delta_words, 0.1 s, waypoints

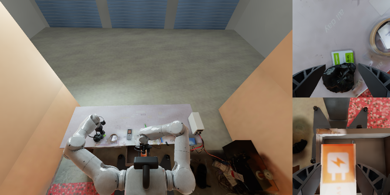R -9 1198 286, 0 95 -31, -100 0 -1, 47. L -451 1182 471, 0 100 0, 72 0 -70, 73. Camera 1246, 1 78 62, 100 -1 0

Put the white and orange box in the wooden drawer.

R left 5 near 5 ccw 1 close 44 L up 1 away 1 tipaway 0 open 1
